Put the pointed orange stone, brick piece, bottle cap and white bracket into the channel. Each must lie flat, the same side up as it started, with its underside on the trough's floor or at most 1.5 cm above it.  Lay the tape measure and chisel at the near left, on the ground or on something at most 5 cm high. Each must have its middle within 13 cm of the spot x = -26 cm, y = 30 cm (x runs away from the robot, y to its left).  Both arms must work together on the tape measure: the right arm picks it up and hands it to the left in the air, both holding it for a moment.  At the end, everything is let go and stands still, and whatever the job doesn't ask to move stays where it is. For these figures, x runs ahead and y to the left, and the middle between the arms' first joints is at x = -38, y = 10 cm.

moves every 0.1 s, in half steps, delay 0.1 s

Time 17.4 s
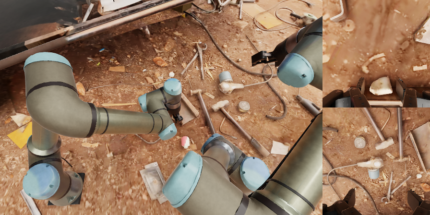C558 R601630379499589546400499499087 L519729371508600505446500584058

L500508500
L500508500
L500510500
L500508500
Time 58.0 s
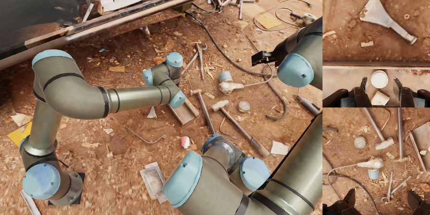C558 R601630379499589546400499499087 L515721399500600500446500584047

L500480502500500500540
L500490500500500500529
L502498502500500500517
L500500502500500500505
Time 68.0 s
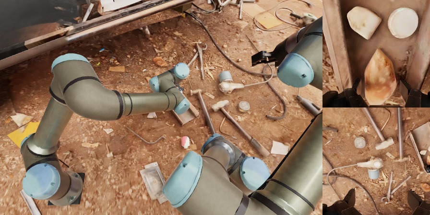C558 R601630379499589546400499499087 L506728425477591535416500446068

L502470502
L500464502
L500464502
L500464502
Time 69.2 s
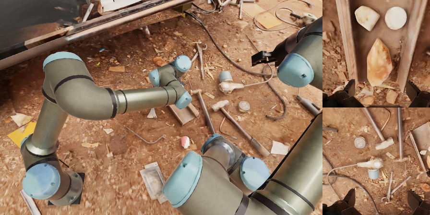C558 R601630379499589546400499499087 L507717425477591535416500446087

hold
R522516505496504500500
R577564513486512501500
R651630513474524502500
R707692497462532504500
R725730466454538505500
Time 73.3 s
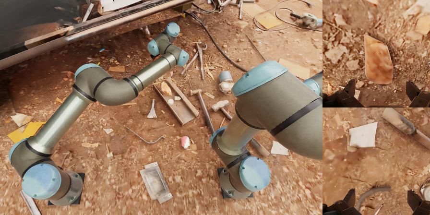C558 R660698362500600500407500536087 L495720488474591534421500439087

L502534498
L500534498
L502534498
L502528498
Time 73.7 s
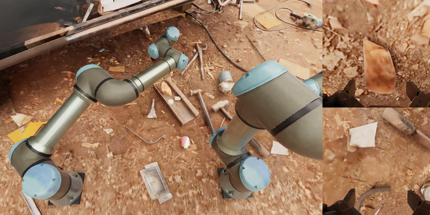C558 R660698362500600500407500536087 L495726488474591534420500439087

L502520498
L500516498
L500514498
L502512498
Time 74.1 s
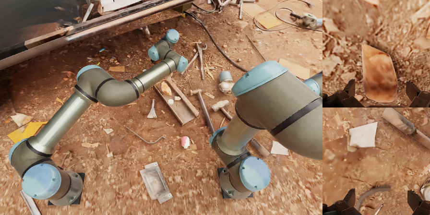C558 R660698362500600500407500536087 L495730488474591534420500440087

L502506500500500500460
L502502500500500500460
L502498500500500500460
L500500498500500500460
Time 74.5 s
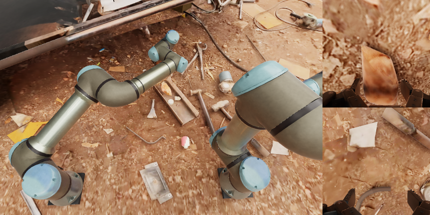C558 R660698362500600500407500536087 L495731488474591534420500440066

L502500500500500500460
L500498498500500500460
L500492498500500500460
L500484498
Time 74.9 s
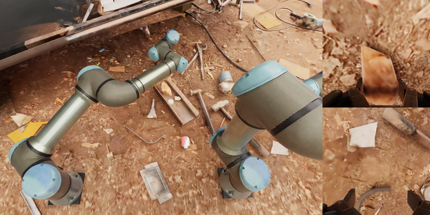C558 R660698362500600500407500536087 L495731488474591534420500440060

L502472500
L502462500
L504458502
L502458500
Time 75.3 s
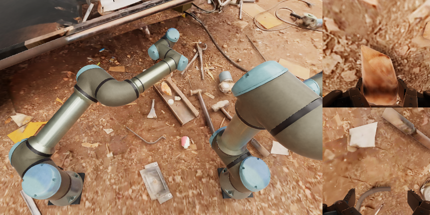C558 R660698362500600500407500536087 L495727488474591533420499440060

L502458502
L502460500
L502460500
L502460500
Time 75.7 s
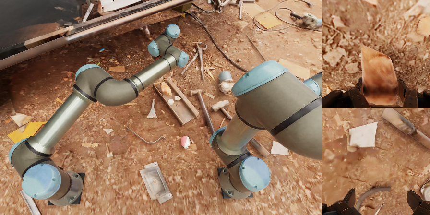C558 R660698362500600500407500536087 L495721488474591533420499440060

L502470500
L502482502
L502492500
L502494500
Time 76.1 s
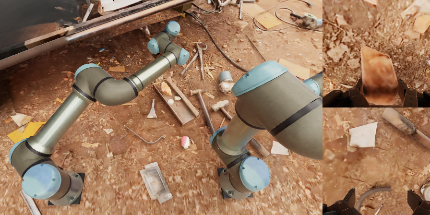C558 R660698362500600500407500536087 L495717488474591533420500440060

L502494500
L502494500
L502494500
hold
L502496500
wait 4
L509498491
L532498466
L566496430498502500490
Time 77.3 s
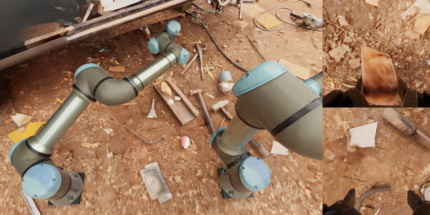C558 R660698362500600500407500536087 L496716487474591534420500439060

L595496390
L613496353498504498490
L617498321
L611496298500506498490
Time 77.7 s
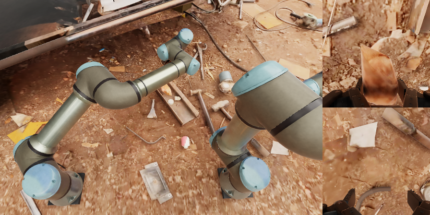C558 R660698362500600500407500536087 L514716465475591533419500441060

L594498281
L572500274500506500490
L550502277500506502490
L527506289500506502490
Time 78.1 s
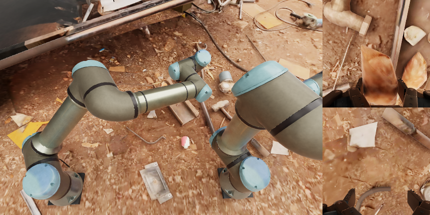C558 R660698362500600500407500536087 L530715426477591534418500443060

L508506312502504500490
L496508345502504500490
L489506385
L490506431
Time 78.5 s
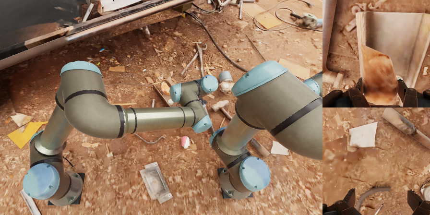C558 R660698362500600500407500536087 L532716393477591536416500446060

L494502470
L498502492
hold
hold
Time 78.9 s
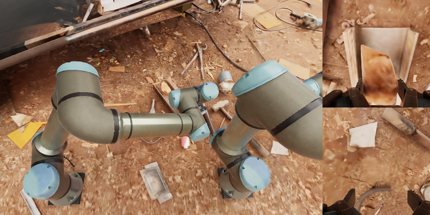C558 R660698362500600500407500536087 L531716387477591536416500446060

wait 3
L498514500
L500526500
L500536500
L500536500
L500536500
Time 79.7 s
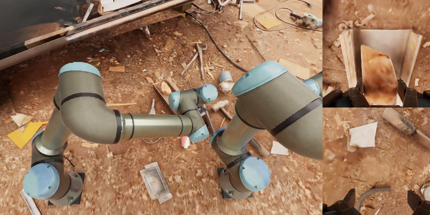C558 R660698362500600500407500536087 L531721387477591536416500446060

L500536500
L500528500
L498522500
L500518500
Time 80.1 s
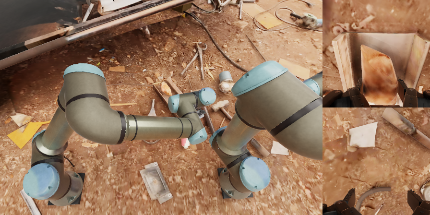C558 R660698362500600500407500536087 L531726387477591536416500446060

L500516500
L500512500
L500506500500500500514
L500504500500500500513
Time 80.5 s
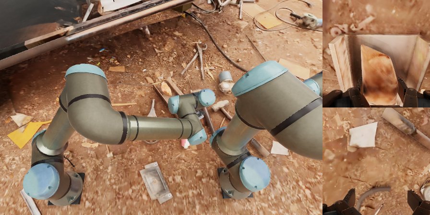C558 R660698362500600500407500536087 L531728387477591536416500446060

L500498500500500500513
L500494500500500500510
L500482500
L500470500
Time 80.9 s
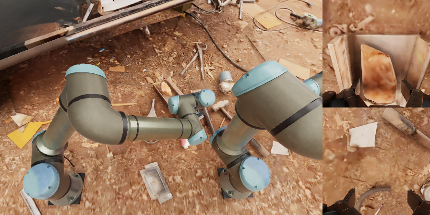C558 R660698362500600500407500536087 L531728387477591536416500446072

L502462500
L502464500
L502464500
L502474500
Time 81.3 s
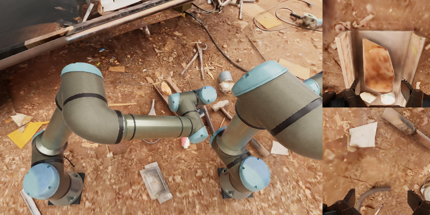C558 R660698362500600500407500536087 L531722387477591536416500446072

L502474500
L502474500
L502478500
L502490500
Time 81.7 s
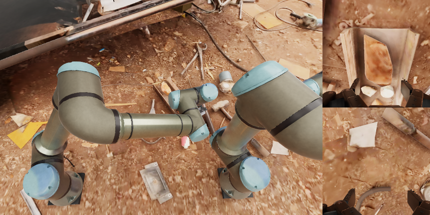C558 R660698362500600500407500536087 L531718387477591536416500446072

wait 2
L496498502498502500500
L484500507494506502500
L465502514488512503500
L447506519482518503500
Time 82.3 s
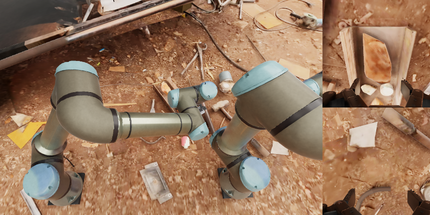C558 R660698362500600500407500536087 L529717387478591534414498448072

L433506520476524503500
L421506521474528500500
L415506521472532498500
L411504519472536496500
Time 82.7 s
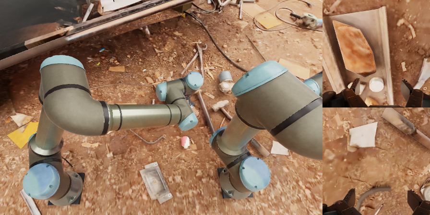C558 R660698362500600500407500536087 L517718391481595523408491463072

L409502514472538494500
L411500511474540492500
L415500507477538489500
L424500503479536487500
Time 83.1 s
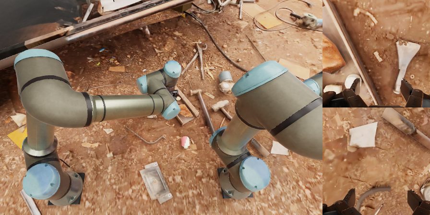C558 R660698362500600500407500536087 L501718393489599510401490488072

L432498502483532487500
L444496501489528489500
L458496499493520492500
L474498498494512494500
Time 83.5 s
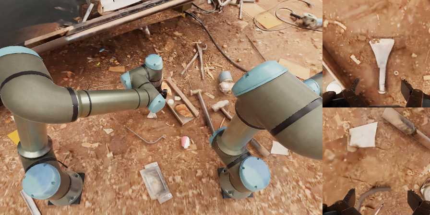C558 R660698362500600500407500536087 L490718394498600502400498508072

L488500499496506498500
L496502500
hold
hold
